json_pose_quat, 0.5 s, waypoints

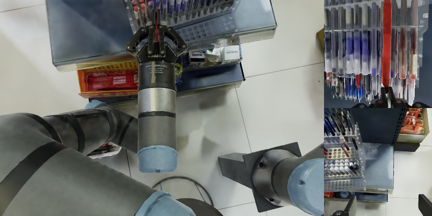R 381 -359 948, 47 0 -88, 3 -100 2, 88. L 427 -56 769, 97 -22 -6, 22 98 -1, 7. Camera 157 -3 1292, 14 -4 -99, -23 -97 0
{"right": {"position": [0.381, -0.359, 0.948], "rotation": [0.005, 0.970, 0.015, 0.242], "gripper": 0.088}, "left": {"position": [0.427, -0.056, 0.769], "rotation": [0.681, 0.076, 0.724, -0.078], "gripper": 0.007}}

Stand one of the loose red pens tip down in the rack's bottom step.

{"left": {"position": [0.436, -0.052, 0.745], "rotation": [0.700, 0.075, 0.705, -0.080], "gripper": 0.000}}
